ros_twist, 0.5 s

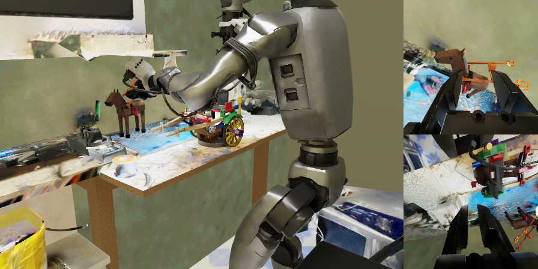R 233 -41 234, -3 -1 -100, 27 96 -2, 14. L 427 172 151, 97 1 -25, 15 -84 53, 45. Camera -363 749 302, 64 -71 -29, -74 -67 0

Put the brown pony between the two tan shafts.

right_twist: {linear: {x: 0.000, y: 0.000, z: 0.000}, angular: {x: 0.00, y: 0.00, z: 0.00}}
right_gripper: {position: 0.014}
left_twist: {linear: {x: -0.002, y: 0.017, z: -0.011}, angular: {x: 0.00, y: -0.04, z: 0.02}}
left_gripper: {position: 0.045}
